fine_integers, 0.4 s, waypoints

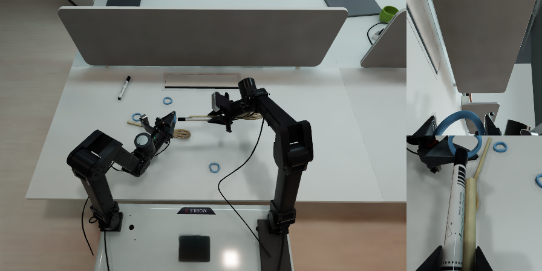R 379 -58 138, -1 84 -54, 100 0 -2, 25. L 381 91 139, 89 -46 -2, 1 -1 100, 39. Camera -154 -35 966, 48 1 -88, 1 -100 0
37909,-5802,13796,-16164,-16075,-8673,2478,38069,9135,13933,14156,8565,8458,3857

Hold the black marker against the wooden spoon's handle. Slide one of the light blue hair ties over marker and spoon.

37903,-5772,13781,-16166,-16075,-8665,0,38013,7716,13354,14154,8525,8422,0
